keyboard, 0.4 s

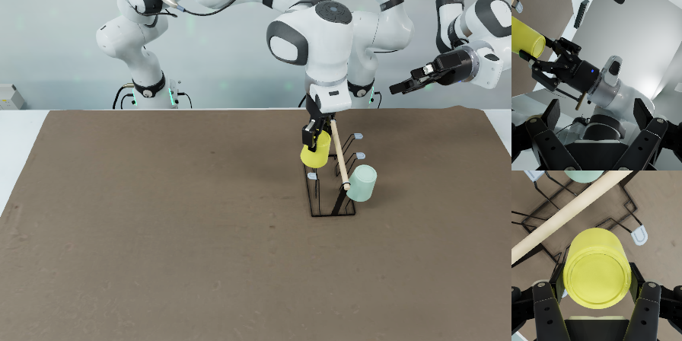R 172 669 587, 8 100 -6, -57 0 -82, 62. L 341 504 621, -94 6 -34, 11 -88 -47, 87. Camera 880, 1 81 59, 100 -1 0

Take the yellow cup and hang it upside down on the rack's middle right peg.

R> a1 f40 s1 x40
